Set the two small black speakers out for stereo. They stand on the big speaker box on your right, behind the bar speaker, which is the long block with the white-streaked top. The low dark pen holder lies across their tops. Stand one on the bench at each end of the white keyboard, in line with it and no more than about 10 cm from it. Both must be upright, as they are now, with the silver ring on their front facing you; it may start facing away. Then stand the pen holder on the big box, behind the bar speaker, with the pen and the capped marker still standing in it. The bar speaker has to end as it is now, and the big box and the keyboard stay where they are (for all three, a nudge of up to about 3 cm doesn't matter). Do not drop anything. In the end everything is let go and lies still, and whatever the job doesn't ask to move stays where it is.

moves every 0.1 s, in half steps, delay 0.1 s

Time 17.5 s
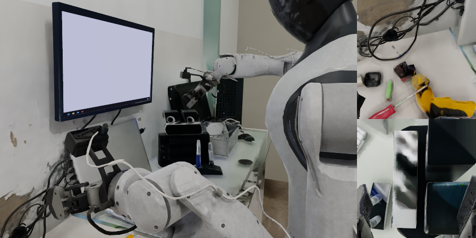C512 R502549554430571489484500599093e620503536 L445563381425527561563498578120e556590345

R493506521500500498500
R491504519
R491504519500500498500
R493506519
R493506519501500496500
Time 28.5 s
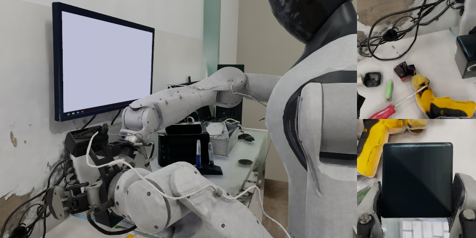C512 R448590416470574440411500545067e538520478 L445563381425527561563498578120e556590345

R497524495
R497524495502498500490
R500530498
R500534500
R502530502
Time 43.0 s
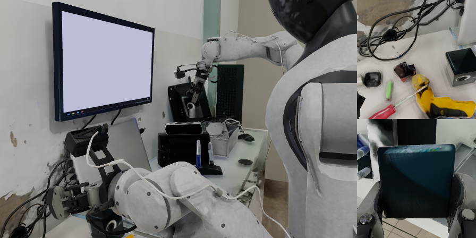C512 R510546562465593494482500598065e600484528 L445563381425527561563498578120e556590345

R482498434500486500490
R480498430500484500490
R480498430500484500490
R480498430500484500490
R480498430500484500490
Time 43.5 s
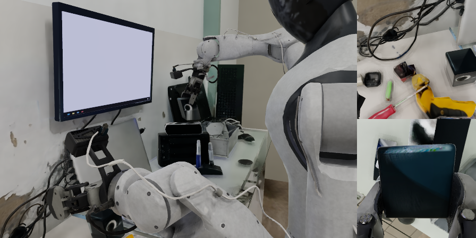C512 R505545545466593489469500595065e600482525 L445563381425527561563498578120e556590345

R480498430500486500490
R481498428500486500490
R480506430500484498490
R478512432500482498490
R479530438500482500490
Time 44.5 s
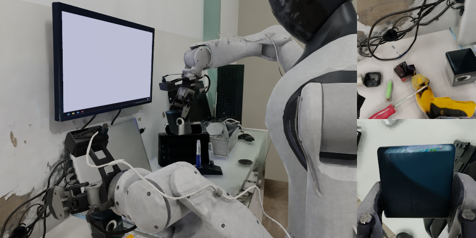C512 R494558519469593481444498583065e589482523 L445563381425527561563498578120e556590345

R488574486498488498490
R486574488500488498490
R486574488500486498490
R486574486498486498490e466542511
R486574488498486498490e468544511
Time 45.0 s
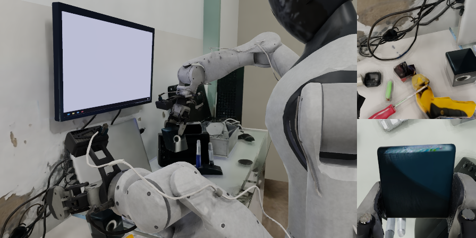C512 R490575515473594477434499575065e581488524 L445563381425527561563498578120e556590345

R486572486498484500490
R491564491500486500490
R493556491500486498490
R497540495500488498490
R497528495500492500490
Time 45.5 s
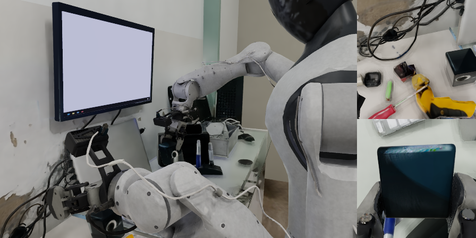C512 R488589513476594474425499566065e575497525 L445563381425527561563498578120e556590345

R498522498500492500490
R500520498498492500490
R500522500498492500490
R500522500500490500490
R500522500500488500490
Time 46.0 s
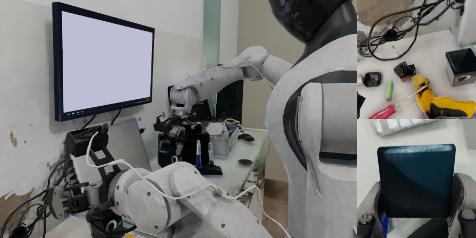C512 R488593513478593472420499560065e572500525 L445563381425527561563498578120e556590345

R500522498500488500490
R502522500500490500490
R502522498500492498490
R500514498
R500512498500498500490
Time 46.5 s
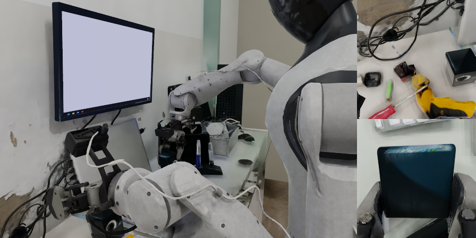C512 R488598513481594471415499553065e570504525 L445563381425527561563498578120e556590345

R500512500500496500490
R502516500
R502516500
R500516498
R500510500
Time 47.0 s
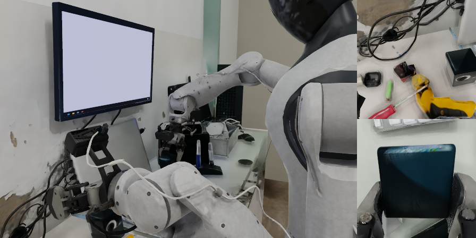C512 R488600513481594470415499552065e569505525 L445563381425527561563498578120e556590345

R502508500
R504508501
R504506501
R504506501
R504506501
R504506501
R502506500
R502506500
R504504501500500500529
R504504501500500500529
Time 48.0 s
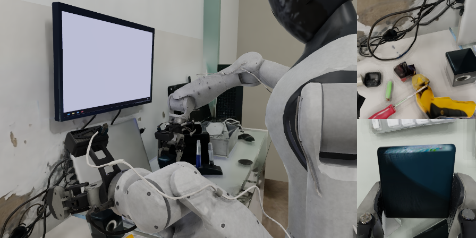C512 R487601513481593470415499552070e569505525 L445563381425527561563498578120e556590345

R504502501498500500522
R500498502500500500505
hold
hold
hold
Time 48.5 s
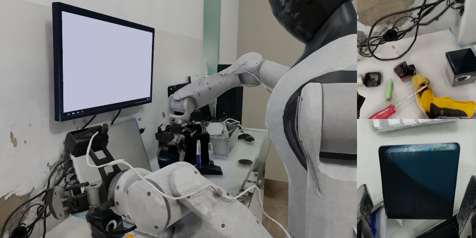C512 R488601513481593470415499552093e570505525 L445563381425527561563498578120e556590345

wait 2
R500480500
R500462500
R511438494496500501500
R524428491493502503500
R543444486491504507500
R555464482489504508500
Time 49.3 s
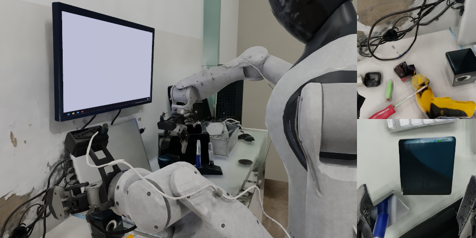C512 R492588511478592467415499553093e578500528 L445563381425527561563498578120e556590345

R568484478485504508500
R566488476484506510500
R569492474484506510500
R569490474484504512500
R567490474484504512500
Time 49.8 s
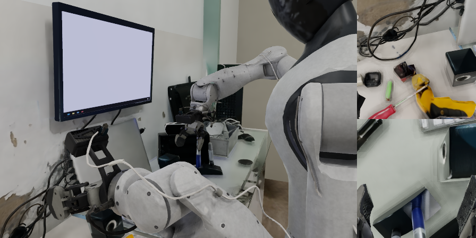C512 R508585506469585458418499557093e600502535 L445563381425527561563498578120e556590345

R567490474484506512500
R567490474484506510500
R567490474484506512500
R565490473484504512500
R565488471484504512500
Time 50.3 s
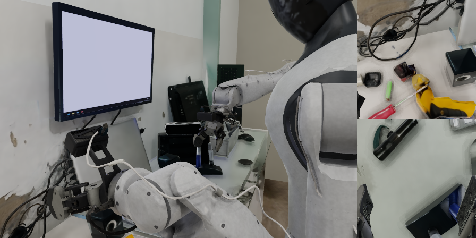C512 R526584501461576449421500561093e626520535 L445563381425527561563498578120e556590345

R560488475484506514500
R559484473481508517500
R560488481481514517500e586646398
R564498490483518516500
R560512505483524516500
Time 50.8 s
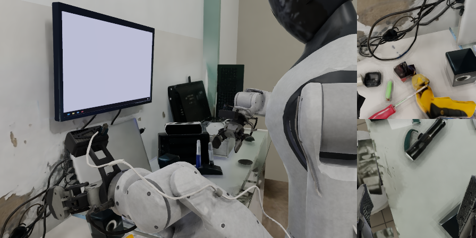C512 R540582496449565444425499566093e648552521 L445563381425527561563498578120e556590345

R554520518483530516500
R540528532486536514500
R524532540488538512500
R515540547493538507500
R506542554493538507500
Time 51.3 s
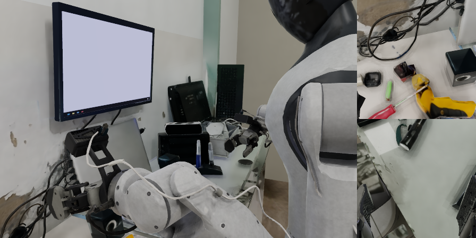C512 R550590505426552457450499586093e663564494 L445563381425527561563498578120e556590345

R496536552495536509500
R490532551495534507500e497522451
R490522537497526506500e507498481
R499518520498514502500
R500514514498510502500
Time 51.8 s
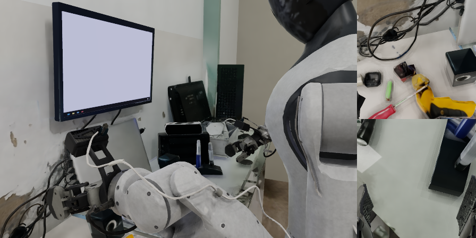C512 R548597515415547476472499596093e664569482 L445563381425527561563498578120e556590345

R498512516500510502500
R496510516499510504500e515480508
R496510516497512504500e522470515
R504518513498508500500
R502516512500508500500
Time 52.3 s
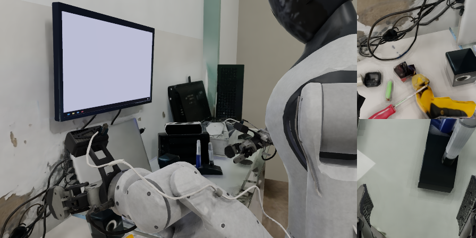C512 R547599519412544483481500598093e665567482 L445563381425527561563498578120e556590345

R498512516500510502500e507488505
R496510516500512502500e511482510
R500514512500508500500
R501510508498506502500
R498508510498506502500
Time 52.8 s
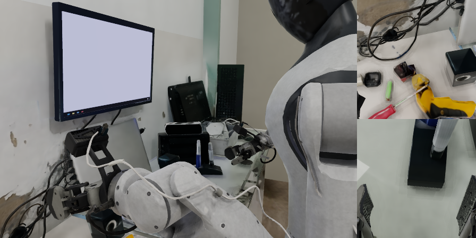C512 R547602523410543490489500599093e667565482 L445563381425527561563498578120e556590345

R498508510500506502500e505490507
R498506512500508502500e507488509
R501510508500506500500
R501506504
hold
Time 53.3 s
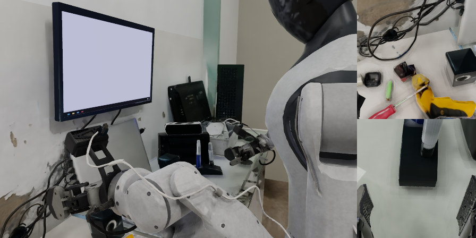C512 R546603525409542495494500600093e667565483 L445563381425527561563498578120e556590345

hold
hold
R486508500
R470514499
R464516497
R466514497
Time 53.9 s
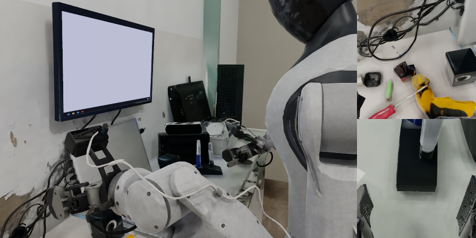C512 R542606525409542495495500600093e665567484 L445563381425527561563498578120e556590345

R474512498
R480508497
R484508498
R484508500
R484508500
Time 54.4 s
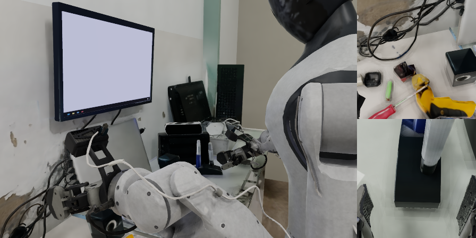C512 R537608525409542495495500600093e661570487 L445563381425527561563498578120e556590345

R482508499
R482508499
R484506500
R484508500
R484508500
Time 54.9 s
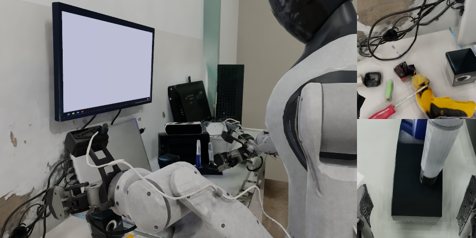C512 R533610525409542495495500600093e659572489 L445563381425527561563498578120e556590345

R490504498
R490504498
R490506498
R490506500
R490504500
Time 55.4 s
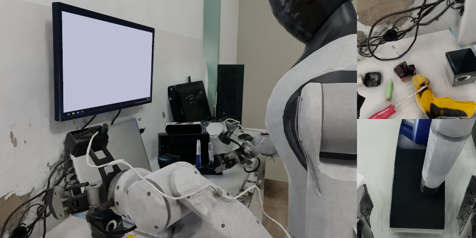C512 R530611524409542495495500600093e657574490 L445563381425527561563498578120e556590345

R488506500
R488506498
R494504499
hold
hold
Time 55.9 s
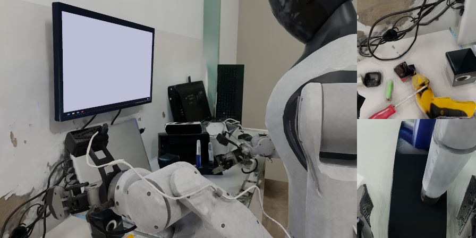C512 R529612524409541495495500600093e655575491 L445563381425527561563498578120e556590345

hold
R500500502500500498460
R500500500500500498460
R500496500500500500460
R500498498500500500479
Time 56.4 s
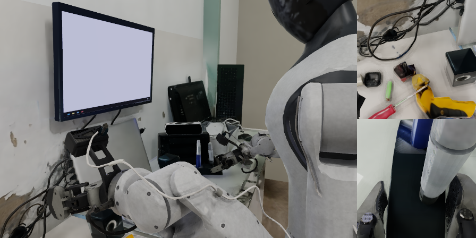C512 R529612525409542495495500600060e655575491 L445563381425527561563498578120e556590345

R500498498500500500484
R500498500500500500484
R500488500500500500484
R500478500
R498468502
R498464502
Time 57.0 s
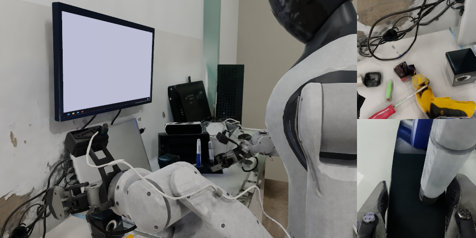C512 R529609524410543495495500600058e656574491 L445563381425527561563498578120e556590345

R500476502
R500490500
hold
hold
R498496500
R498496500
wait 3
R500480502
R499462504
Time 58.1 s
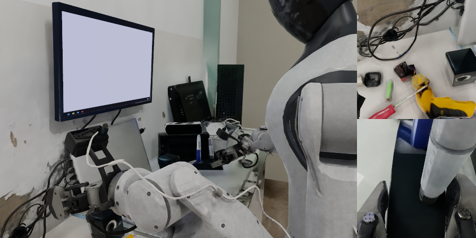C512 R529605524410543495495500600058e656573493 L445563381425527561563498578120e556590345

R497428508
R498406510
R498388512502496502490
R498386512
R498384516
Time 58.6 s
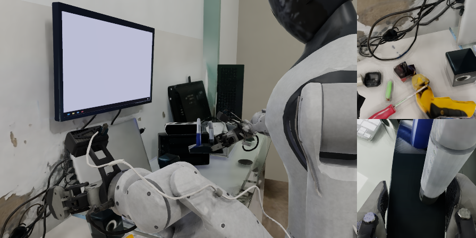C512 R528583526410543493493501600058e656569499 L445563381425527561563498578120e556590345

R496382516504498501490
R490396527504496501490
R486410538
R481438556502498500490
R477458561
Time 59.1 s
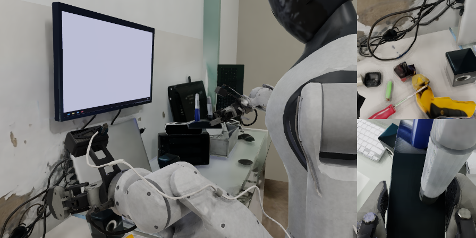C512 R526561532410543491491500600058e652563512 L445563381425527561563498578120e556590345

R476480567500498500490
R474492567500496500490
R473500571
R473502569500498500490
R473504569500496500490
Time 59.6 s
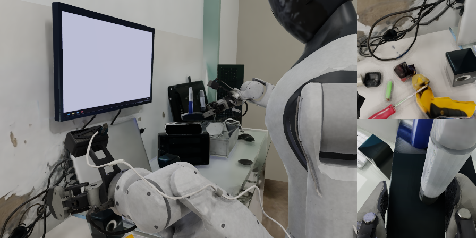C512 R519557549410542488487500599058e644552524 L445563381425527561563498578120e556590345

R473504571
R473508569500498500490e468448536
R474514567
R482524554
R490532539500500498490
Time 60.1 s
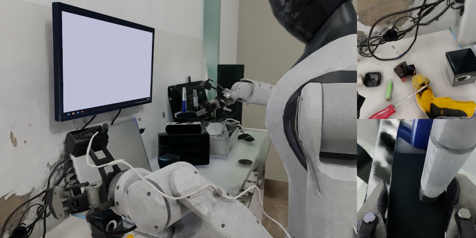C512 R513559564410541486485500599058e638540532 L445563381425527561563498578120e556590345

R495532521
R500524514
R501520506
R499518506
R501520504
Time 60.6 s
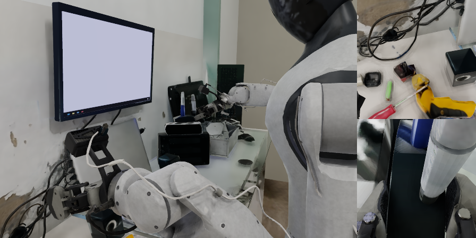C512 R512565566410542486484500599058e636534534 L445563381425527561563498578120e556590345

R501520504
R502522502
R502522502
R502522502
R501520504
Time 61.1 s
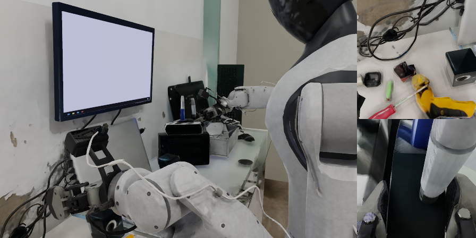C512 R511570566410542485484500599058e635532535 L445563381425527561563498578120e556590345

R503514505
R503512505
R501512504e495482503
R501514504e493478505
R501516504
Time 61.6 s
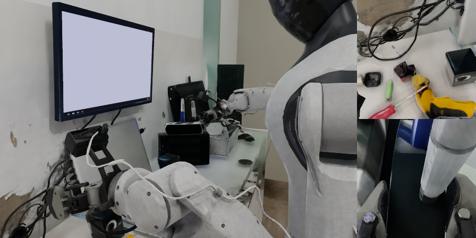C512 R512573566410542485484500599058e634530535 L445563381425527561563498578120e556590345

R502516502
R502510502
R501506504e496488501
R501504504e496490501
R503504505
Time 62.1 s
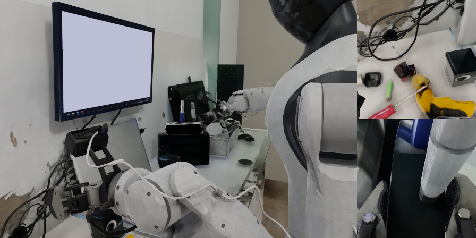C512 R511574566410542485484500599058e634528536 L445563381425527561563498578120e556590345

R504504503
R504504503
R502504502e496490501
R502504500e496488501
R502504500
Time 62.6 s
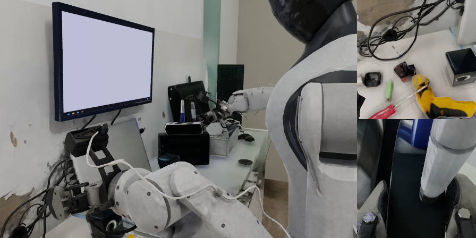C512 R511574567410542486484500599058e634528536 L445563381425527561563498578120e556590345

R502504500e498492502
hold
hold
hold
R500502498500498498514
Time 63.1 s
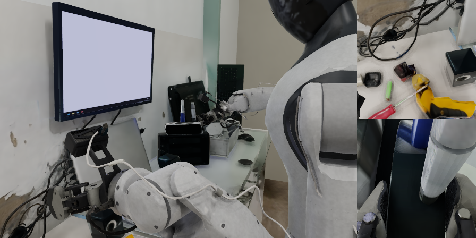C512 R512574567410542486484500599058e634528536 L445563381425527561563498578120e556590345

R500500498500498500512
R500500500500500500509
R500494502
R498494502
R498496500
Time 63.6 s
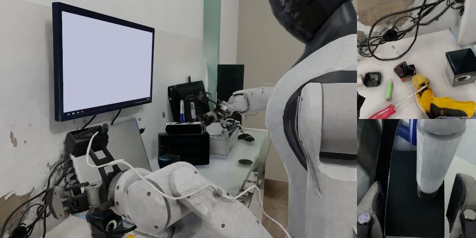C512 R512575567410542486484500599069e634528536 L445563381425527561563498578120e556590345

hold
hold
hold
R512486502
R524472504
R533434507499506504500
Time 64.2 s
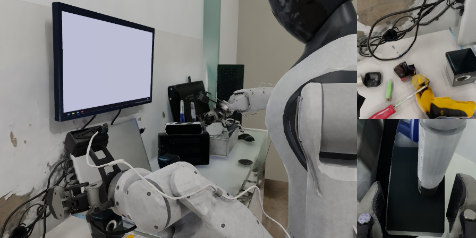C512 R515574567411544485484500599069e636533534 L445563381425527561563498578120e556590345

R543408511501508504500
R543392509501512506500
R541394508501512504500
R532416505499510504500
R523436506499508504500
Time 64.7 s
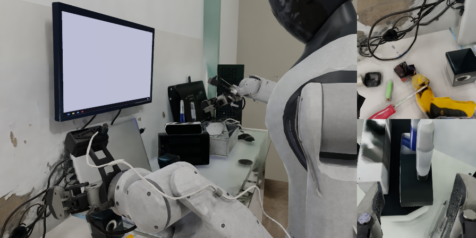C512 R525551570410543494493500600069e642545529 L445563381425527561563498578120e556590345

R512470500
R502488498
hold
hold
hold
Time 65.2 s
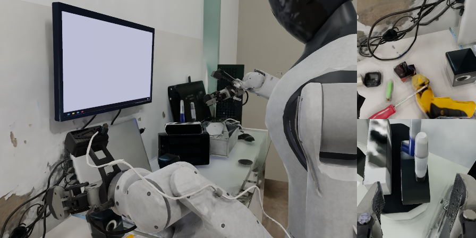C512 R526547570409542495494500600069e643546528 L445563381425527561563498578120e556590345

hold
hold
hold
hold
hold
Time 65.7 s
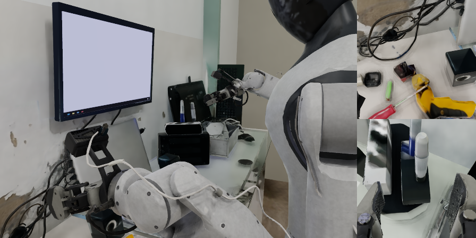C512 R526547570409542495495500600069e643546528 L445563381425527561563498578120e556590345

hold
hold
hold
hold
hold
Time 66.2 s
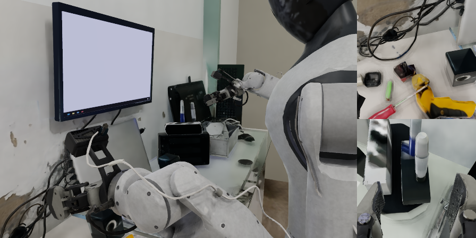C512 R526548569409542495495500600069e643546528 L445563381425527561563498578120e556590345

done
